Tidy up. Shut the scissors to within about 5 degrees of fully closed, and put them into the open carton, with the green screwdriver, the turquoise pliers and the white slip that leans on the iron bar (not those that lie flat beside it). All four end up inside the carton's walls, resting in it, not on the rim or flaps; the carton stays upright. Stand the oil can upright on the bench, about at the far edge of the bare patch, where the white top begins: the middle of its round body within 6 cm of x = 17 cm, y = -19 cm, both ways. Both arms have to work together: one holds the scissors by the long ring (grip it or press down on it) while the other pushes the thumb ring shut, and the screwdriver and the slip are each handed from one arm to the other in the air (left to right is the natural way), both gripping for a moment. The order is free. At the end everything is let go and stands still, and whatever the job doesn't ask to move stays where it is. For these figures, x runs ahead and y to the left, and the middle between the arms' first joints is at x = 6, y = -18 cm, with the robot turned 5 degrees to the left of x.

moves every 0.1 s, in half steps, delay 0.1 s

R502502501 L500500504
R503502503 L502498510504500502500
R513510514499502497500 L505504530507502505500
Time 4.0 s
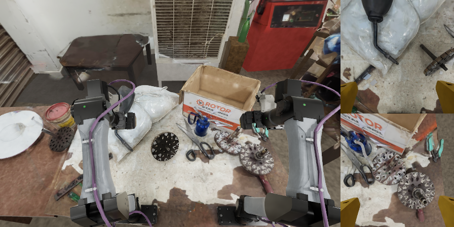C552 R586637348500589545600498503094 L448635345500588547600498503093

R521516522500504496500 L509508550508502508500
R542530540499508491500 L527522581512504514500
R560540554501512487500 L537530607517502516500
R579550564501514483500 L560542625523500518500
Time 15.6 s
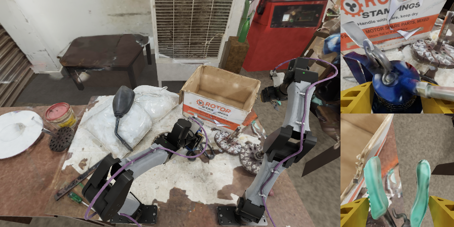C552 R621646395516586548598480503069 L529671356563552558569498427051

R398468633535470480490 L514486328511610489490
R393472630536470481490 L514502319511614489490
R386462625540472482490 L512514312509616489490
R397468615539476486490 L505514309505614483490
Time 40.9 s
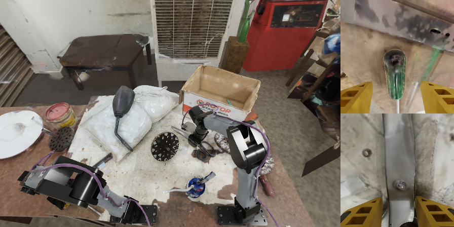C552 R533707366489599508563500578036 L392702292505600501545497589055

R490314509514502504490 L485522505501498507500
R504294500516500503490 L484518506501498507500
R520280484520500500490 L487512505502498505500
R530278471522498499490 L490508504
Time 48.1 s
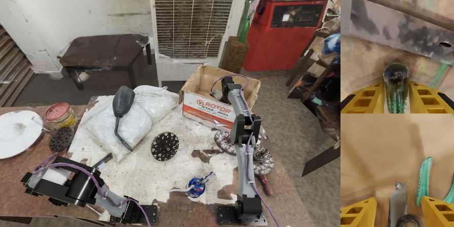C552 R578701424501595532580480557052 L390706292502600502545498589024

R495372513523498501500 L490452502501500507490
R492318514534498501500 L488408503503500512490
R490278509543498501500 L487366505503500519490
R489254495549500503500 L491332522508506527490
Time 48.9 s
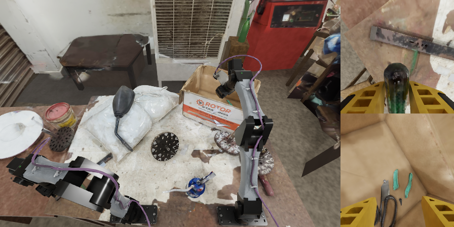C552 R575661424500582557579465550052 L389681298487599506551501586024

R448326434543508547500 L566400637527552522490
R428344413539504562500 L579400642533556525490
R417348399539502573500 L586396641537558525490
R412364380536498578500 L599392631542558524490
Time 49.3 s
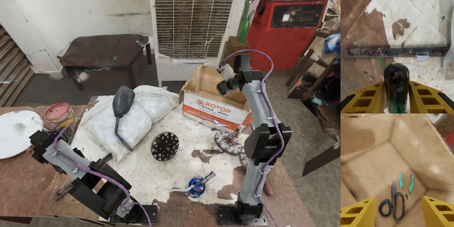C552 R569644412491574567587473541052 L401671318483597520574499567024

R411374373535496582500 L608390624544560523490
R413392363530492582500 L621386610547560522490
R414406359526488583500 L628384602550562519490
R419426353522484581500 L636386590553560514490
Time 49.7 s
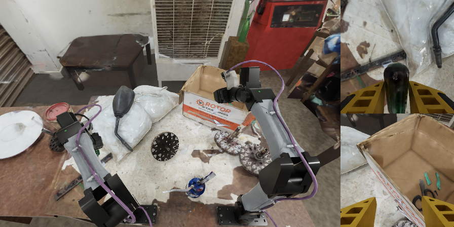C552 R557635389469561573592501538052 L419661335487591539592496539024

R421442347518480581500 L641386584553560507490
R425462344515476578500 L647390580554556497490
R429474344511474576500 L649392579553554488490
R432492347506470572500 L652392582552550479490
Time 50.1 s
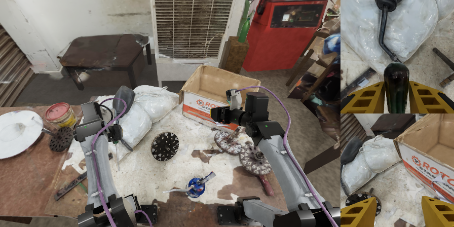C552 R548636368450548572587527542052 L439654345500585552599493510024

R438504350505468570500 L654390583552546470490
R440506381503468560500 L659394587548544459490
R442502410502470551500 L662402590541542450490
R441478466505476539500 L669412583531542443490
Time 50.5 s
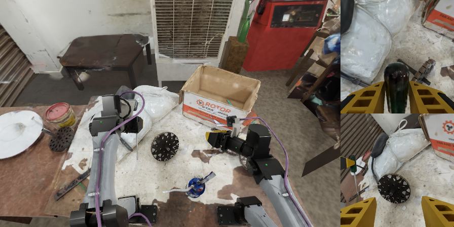C552 R538647343430531564568556548052 L465647355529575560596478480024

R444462504508484527500 L678414573524542438490
R454450522511490520500 L684410552518544436490
R466454529512496514500 L688406538515544435490
R484450522512500512500 L672408521511542439490
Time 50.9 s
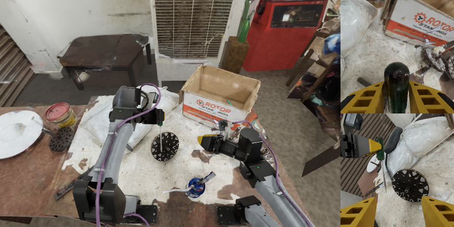C552 R529649341421525555556565551052 L492646364558564550581454463024

R494446515516502509500 L657410510508540445490
R499440508518502510500 L620414503511532455490
R499444506518502508500 L593416500512526462490
R499446506517502507500 L560420502517518470490
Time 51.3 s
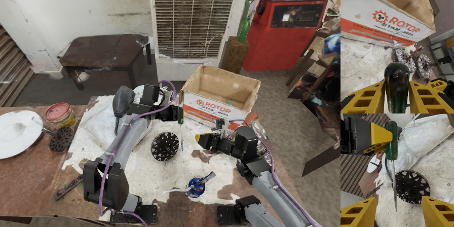C552 R528650343421525555556566550052 L513644364578553535563436456024

R500448504517502507500 L542424505518514477490
R500448504515500506500 L527428507520510483490
R500448504515500506500 L523432508520510484490
R499448502514500508500 L521436507521508487490
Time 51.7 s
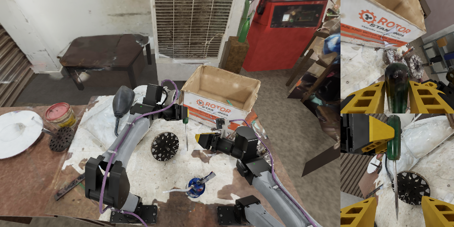C552 R528649343421525556556566550052 L517643364582548532558432455024

R499448502514500508500 L521436507521508487490
R499448502515500506500 L518438508521508487490
R501448503517500507500 L518438508521508487490
R501448503517500507500 L519438506521508487490
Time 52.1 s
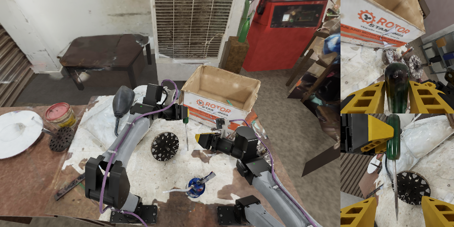C552 R528649343421524556556566550052 L517642364582548532557431455024

R501448503517500507500 L518438508523508488490
R499450502515500506500 L518440508522508490490
R499450502515500506500 L519440506520508489490
R499452502515500506500 L519440506520508489490
R499456502513500505500 L519440506520508489490
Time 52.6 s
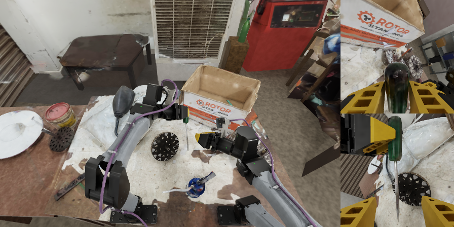C552 R528648344421523556556566551052 L517642364582548532557431455024

R500458500513500505500 L519440506520508489490
R500460500511500505500 L519440506520508489490
R500460500511500505500 L519440506520508489490
R500460500511500505500 L515446506519506491490
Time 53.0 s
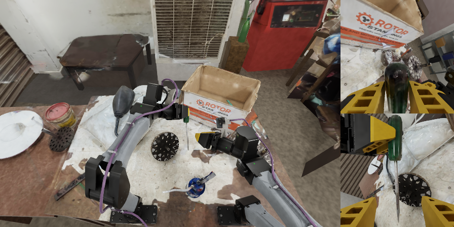C552 R528648344421523556556565551052 L518640364583546532556432453024

R500460500511500505500 L509466504514504493490
R500460500511500505500 L504484502506502496490
R500466500511500505500 L503492499
R501476498507500503500 L501494498
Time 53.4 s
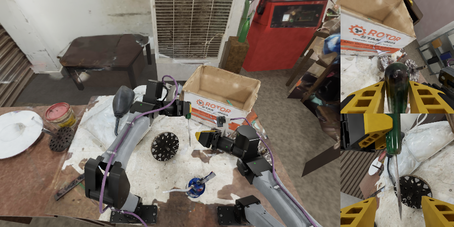C552 R528645344421521557555565553052 L519636365585541533553433448024

R501486498 L501494498
R501490498 L500494500
R501492498 L500494500
R501494498 L500494500
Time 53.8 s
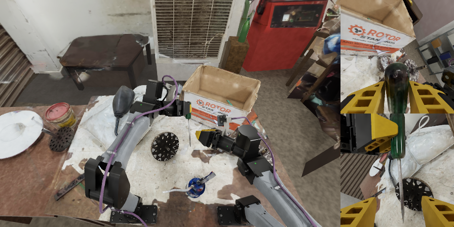C552 R528644344420519557555564554052 L519636365585541533553433448024

R501494498 L500494500
R501494498 L500494500
R501496498 L500494500
R500496500 L500494500
R493498506 L500496500
R489500511 L500496500
R480506522 L501496498
R476512531 L501496498
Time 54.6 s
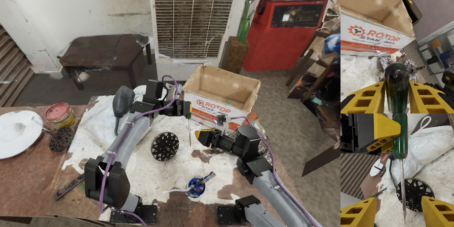C552 R526643344420519557554564555052 L519635365585541533552433448024

R472512536
R469508537
R470502535
R471496533506504502500
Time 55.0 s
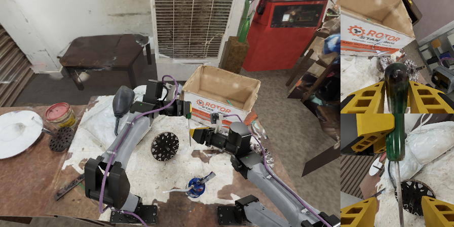C552 R521647349420520556554565554052 L519635365585541533552433448024

R477498529506504502488
R480500526504504502488
R486500522502504501488
R488498519502504501494
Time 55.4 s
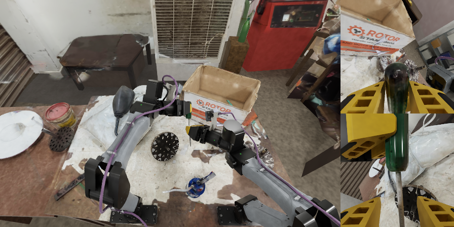C552 R517647352420519556554564555039 L520635365585541533552433448024

R494500515
R495502511
R499504508
R499504508
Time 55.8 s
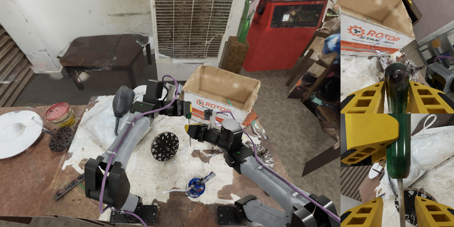C552 R516646353420518557554564555035 L520635365585541533552433448024

R498504506
R498506506
R498506506
R498506506
R499506506
R499506506
R498506506
R499506506
R499506506
R498506506
R498506506
R498506506
R499506506
R498506506
R498506506
R500504504
R500504504
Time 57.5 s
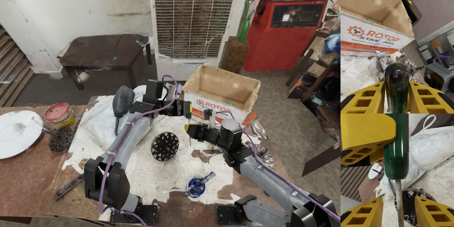C552 R516646354420518558554564555035 L519635365585541533552433447024

R498504504
R498504504
R500504504
R500504504
R500504504
R500504504
R498504504498500499465
R498504504498500499465
R501502503500500500487
R503504503497502501495
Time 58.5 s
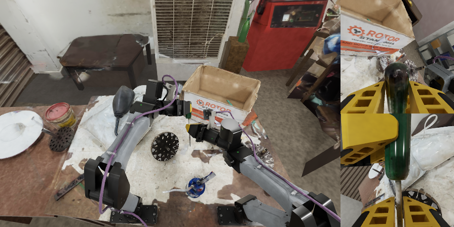C552 R516646354420518557554563556006 L519635365585541533552433448024

R503504503497502501495
R503504503497502501495
R503504503
R503504503
R503504503
R503504503
R501504503
R499504502
R499504502 L500500500502500501529
R501504503 L500500500502502501529
R502504501 L500500500500500500524
hold
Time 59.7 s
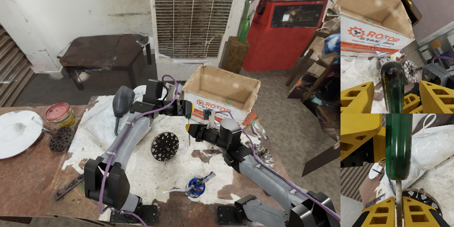C552 R516647354420519557554565554006 L519635365585540533552433447052

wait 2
R501498498
hold
L497502497
L496502498
R503496499 L487498495
R504496502504500495495 L478494491
R505492513505502489495 L459486483
